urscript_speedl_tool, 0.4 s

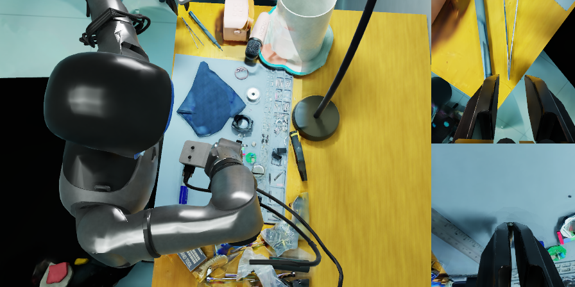R 17 886 180, -3 100 0, 29 1 96, 4. L -84 865 578, 18 94 -30, -86 0 -52, 22. Camera 915, 0 96 27, 100 0 0

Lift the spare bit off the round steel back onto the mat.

speedl(in_tool([0.003, -0.003, 0.016, 0.00, 0.00, 0.00]), a=5) # right
rq_move(255) # right
speedl(in_tool([0.000, 0.000, 0.000, 0.00, 0.00, 0.00]), a=5) # left
rq_move(183) # left
